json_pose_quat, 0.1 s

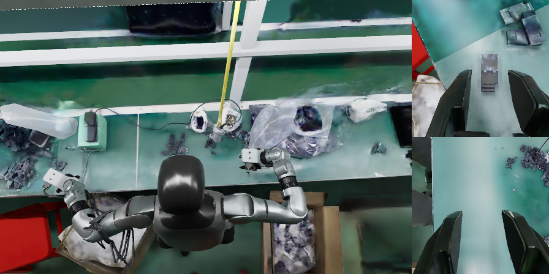R 185 -191 90, 3 66 -75, 100 -5 0, 35. L 133 514 33, 31 61 -73, 88 -47 -2, 34. Camera -46 -40 1170, 30 -1 -96, -2 -100 1
{"right": {"position": [0.185, -0.191, 0.090], "rotation": [0.245, -0.678, -0.643, -0.257], "gripper": 0.035}, "left": {"position": [0.133, 0.514, 0.033], "rotation": [0.196, -0.800, -0.475, -0.311], "gripper": 0.034}}

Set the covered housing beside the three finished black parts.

{"right": {"position": [0.185, -0.191, 0.089], "rotation": [0.245, -0.678, -0.643, -0.258], "gripper": 0.036}, "left": {"position": [0.132, 0.508, 0.051], "rotation": [0.198, -0.794, -0.479, -0.319], "gripper": 0.035}}
